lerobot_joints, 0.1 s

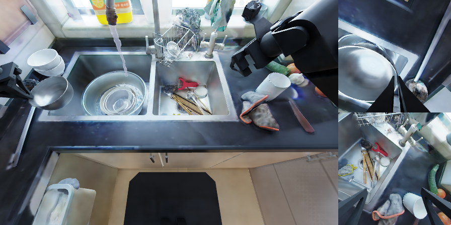R joints -47 46 44 -121 -40 -14 89, 560 -212 403, 61 5 -79, 51 -79 34, 99. L joints 98 -80 -112 100 -70 -39 66, 463 471 328, 2 -10 -99, -39 91 -10, 7. Torso joints 73. Base. Camera 217 24 655, 50 0 -87, 0 -100 0
{"right_j1.pos": -46.8, "right_j2.pos": 45.8, "right_j3.pos": 44.3, "right_j4.pos": -120.5, "right_j5.pos": -40.3, "right_j6.pos": -13.7, "right_j7.pos": 89.0, "right_grip.pos": 99, "left_j1.pos": 97.6, "left_j2.pos": -79.9, "left_j3.pos": -112.5, "left_j4.pos": 100.0, "left_j5.pos": -70.4, "left_j6.pos": -39.3, "left_j7.pos": 66.4, "left_grip.pos": 7, "t1.pos": 73.2, "forward.pos": 0.0, "left.pos": 0.0, "turn_left.pos": 0.0}

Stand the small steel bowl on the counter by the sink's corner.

{"right_j1.pos": -46.8, "right_j2.pos": 45.8, "right_j3.pos": 44.3, "right_j4.pos": -120.5, "right_j5.pos": -40.3, "right_j6.pos": -13.7, "right_j7.pos": 89.0, "right_grip.pos": 99, "left_j1.pos": 98.0, "left_j2.pos": -85.0, "left_j3.pos": -112.7, "left_j4.pos": 101.9, "left_j5.pos": -71.6, "left_j6.pos": -39.2, "left_j7.pos": 66.8, "left_grip.pos": 0, "t1.pos": 73.2, "forward.pos": 0.0, "left.pos": 0.0, "turn_left.pos": 0.0}
